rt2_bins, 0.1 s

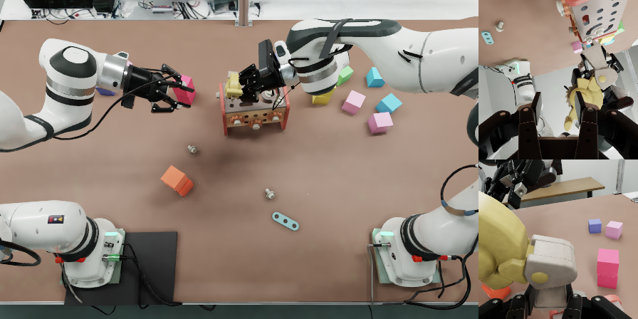R 435 54 260, -5 89 -45, 99 -1 -13, 38. L 363 175 332, -6 -89 -46, 95 -19 24, 45. Camera -87 27 1040, 35 0 -94, 0 -100 0

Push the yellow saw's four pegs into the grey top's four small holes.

0 136 129 123 121 124 132 255 134 126 118 132 133 131 243
